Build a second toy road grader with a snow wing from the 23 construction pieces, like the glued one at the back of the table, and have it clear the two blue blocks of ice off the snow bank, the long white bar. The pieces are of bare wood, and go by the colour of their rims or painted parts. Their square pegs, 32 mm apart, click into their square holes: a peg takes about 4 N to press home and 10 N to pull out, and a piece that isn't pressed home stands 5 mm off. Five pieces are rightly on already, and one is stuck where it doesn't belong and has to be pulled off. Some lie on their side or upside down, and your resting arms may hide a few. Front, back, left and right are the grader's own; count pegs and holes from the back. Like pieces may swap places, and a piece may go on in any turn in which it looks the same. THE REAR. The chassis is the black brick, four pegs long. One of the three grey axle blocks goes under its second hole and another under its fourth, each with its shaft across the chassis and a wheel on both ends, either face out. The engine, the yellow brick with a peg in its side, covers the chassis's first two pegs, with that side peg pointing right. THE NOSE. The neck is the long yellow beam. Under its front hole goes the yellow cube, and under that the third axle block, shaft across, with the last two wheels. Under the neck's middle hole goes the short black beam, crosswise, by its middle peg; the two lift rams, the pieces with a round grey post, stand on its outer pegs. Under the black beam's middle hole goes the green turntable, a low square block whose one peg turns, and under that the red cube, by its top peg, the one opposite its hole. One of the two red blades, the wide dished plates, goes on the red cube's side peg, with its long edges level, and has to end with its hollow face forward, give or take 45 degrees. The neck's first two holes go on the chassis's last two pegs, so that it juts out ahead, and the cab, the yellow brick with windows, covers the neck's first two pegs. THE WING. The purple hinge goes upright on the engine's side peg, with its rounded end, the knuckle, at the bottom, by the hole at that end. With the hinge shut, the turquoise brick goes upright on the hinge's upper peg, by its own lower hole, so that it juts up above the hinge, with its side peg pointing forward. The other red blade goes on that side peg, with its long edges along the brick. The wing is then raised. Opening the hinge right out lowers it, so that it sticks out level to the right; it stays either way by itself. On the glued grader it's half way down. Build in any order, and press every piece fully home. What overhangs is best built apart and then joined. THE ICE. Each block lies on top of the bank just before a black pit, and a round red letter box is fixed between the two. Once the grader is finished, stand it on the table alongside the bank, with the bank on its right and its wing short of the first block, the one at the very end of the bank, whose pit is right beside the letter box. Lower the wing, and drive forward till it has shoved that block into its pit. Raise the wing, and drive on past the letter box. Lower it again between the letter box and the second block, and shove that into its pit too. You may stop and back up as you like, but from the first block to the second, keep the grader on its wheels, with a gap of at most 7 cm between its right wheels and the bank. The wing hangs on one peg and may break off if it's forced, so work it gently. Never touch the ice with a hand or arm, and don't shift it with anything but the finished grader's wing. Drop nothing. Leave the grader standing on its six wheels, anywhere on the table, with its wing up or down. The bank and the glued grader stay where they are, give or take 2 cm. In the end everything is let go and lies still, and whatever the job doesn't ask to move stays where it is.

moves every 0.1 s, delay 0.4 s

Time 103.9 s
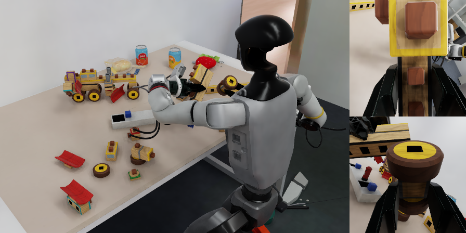C533 R545657544410464526541454579031e615664501 L527654532590525537544437436031e493638472

R494497499 L503496499
R497499499 L503497499
R498499500 L503497499
R498498500 L503497499
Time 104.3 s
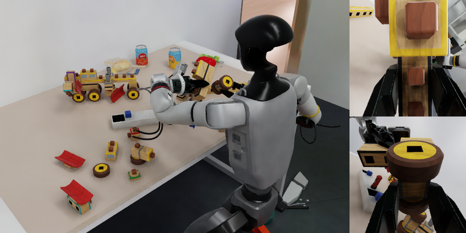C533 R541654540408463512532447578031e612664505 L529651534590519539541433439031e494639473

R498498500 L502498500
hold
hold
hold
